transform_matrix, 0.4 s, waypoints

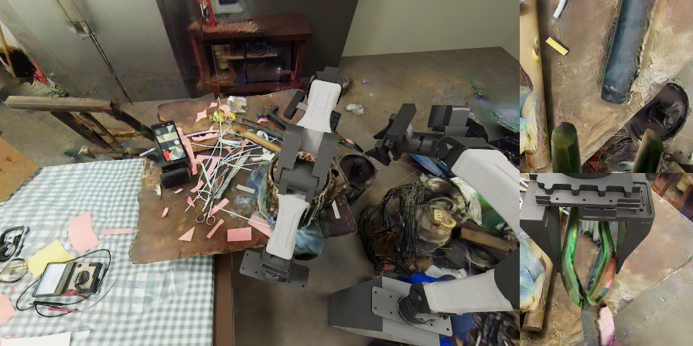R 398 -19 181, 43 74 -51, 90 -29 33, 58. L 430 111 143, 28 -7 -96, 91 -29 29, 57. Camera -122 191 728, 51 15 -84, 27 -96 -1
right matrix: -0.099 0.899 0.426 0.398 0.604 -0.286 0.744 -0.019 0.791 0.331 -0.515 0.181; gripper: 0.058
left matrix: 0.297 0.912 0.282 0.430 0.955 -0.289 -0.070 0.111 0.017 0.290 -0.957 0.143; gripper: 0.057

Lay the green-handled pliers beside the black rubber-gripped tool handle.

right matrix: -0.108 0.904 0.414 0.398 0.601 -0.272 0.751 -0.016 0.792 0.330 -0.514 0.176
left matrix: 0.296 0.906 0.303 0.437 0.955 -0.282 -0.090 0.106 0.004 0.317 -0.949 0.142; gripper: 0.016
